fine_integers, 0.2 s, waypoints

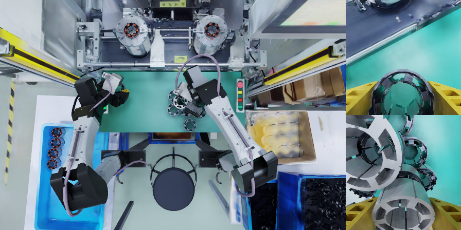R 255 -104 318, -1 0 -100, 86 -51 -1, 60. L 326 234 281, 55 -31 -78, -49 -87 0, 60. Camera 169 -4 1078, 5 0 -100, 0 -100 0
25511,-10441,31788,-27175,-15577,157,6003,32608,23431,28137,27175,-7143,9602,6036

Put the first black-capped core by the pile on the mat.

25514,-10439,31405,-27175,-15577,157,5743,32599,23448,28139,27177,-7165,9611,5498
